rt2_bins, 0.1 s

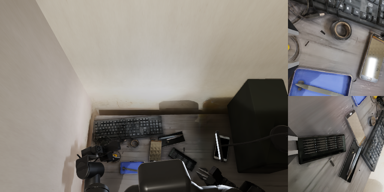R 145 -253 62, 53 51 -68, 70 -72 0, 17. L 283 211 53, 9 -48 -87, -98 -19 0, 43. Camera 8 44 1336, 44 -2 -90, -7 -100 -2

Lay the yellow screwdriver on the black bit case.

0 128 124 129 129 127 127 218 128 128 128 128 128 128 150
